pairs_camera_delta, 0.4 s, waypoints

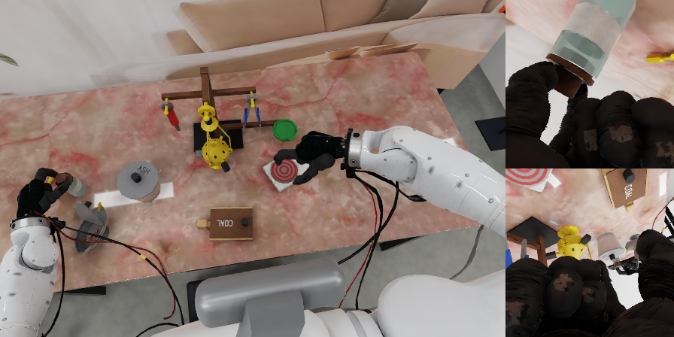R 94 5 747, -59 71 39, 64 70 -31, 49, tips 0 -115 204, 1 -179 202, 8 -122 130, 21 -121 123, 31 -118 111. L -567 32 885, 50 -57 65, -83 -52 18, 27, tips -7 121 189, -9 165 191, -1 122 125, 9 123 120, 18 125 100. Camera 914, 0 -41 -91

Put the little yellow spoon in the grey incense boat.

R: rotation rx=+0.0 ry=-0.1 rz=+0.0 grip=+3 thumb thumb_x=+0 thumb_y=+0 thumb_z=+0 index index_x=+0 index_y=+0 index_z=+0 little little_x=+0 little_y=+0 little_z=+0 | L: position x=-3 y=+5 z=-4 rotation rx=-0.1 ry=+0.0 rz=+0.0 grip=+25 thumb thumb_x=-11 thumb_y=-10 thumb_z=+3 index index_x=-7 index_y=+11 index_z=+4 ring ring_x=+0 ring_y=+0 ring_z=+0 little little_x=+0 little_y=+0 little_z=+0
